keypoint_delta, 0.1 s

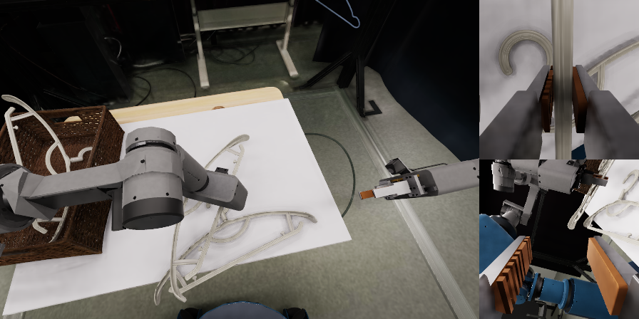R 252 414 171, -98 0 -21, -6 95 30, 36. L -41 504 193, 23 96 14, 94 -18 -31, 10. Base. Camera 586, -1 86 52, 100 1 0

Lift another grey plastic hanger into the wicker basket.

R500500500500496499500504501 L497475496487503496508498496 B500500500
